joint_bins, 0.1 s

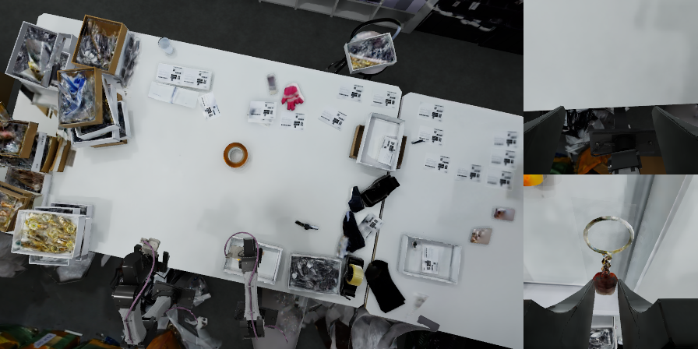R joints 17 108 82 -65 1 -78, 333 -163 71, -1 -2 -100, 100 8 -1, 22. L joints 11 86 111 -87 6 10, 280 272 307, 48 -2 -88, -2 -100 1, 87. Camera 658 -103 1503, 5 2 -100, 23 -97 0

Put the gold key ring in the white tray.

131 128 121 134 128 133 0 128 128 128 128 128 128 255
